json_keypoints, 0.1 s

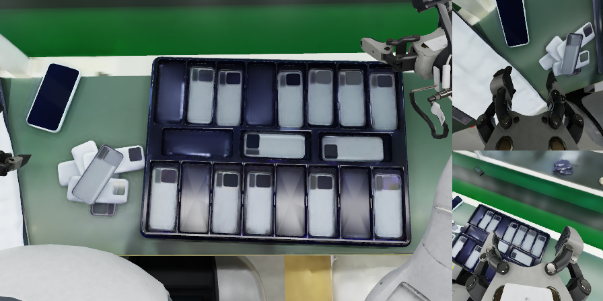R 456 -442 329, 76 32 -57, 39 -92 0, 121. L 302 242 144, 36 -15 -92, -43 -90 -2, 64. Camera 151 -196 900, 19 3 -98, 0 -100 -3
{"right": {"points": [364.6, -480.8, 397.0, 428.2, -377.4, 329.0, 482.9, -506.9, 328.7]}, "left": {"points": [259.2, 259.9, 254.9, 284.0, 203.5, 143.6, 320.4, 279.8, 145.1]}}

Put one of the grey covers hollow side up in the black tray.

{"left": {"points": [262.6, 229.6, 251.6, 280.8, 176.3, 137.6, 318.8, 251.4, 139.7]}}
